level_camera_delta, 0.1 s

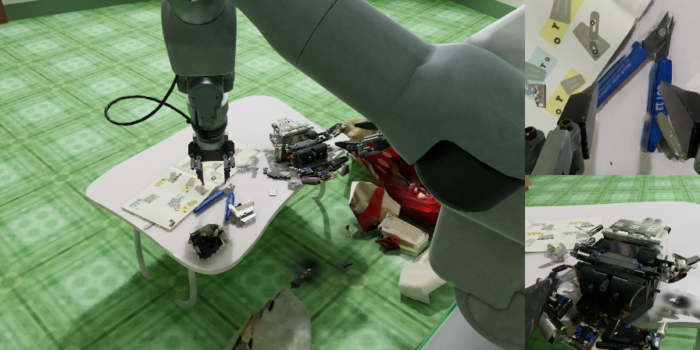R 192 610 978, -80 28 54, 56 2 83, 101. L -103 654 859, -2 97 25, 100 0 9, 45. Camera 716, 0 60 80, 100 0 0

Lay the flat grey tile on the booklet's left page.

L537501509500504500501
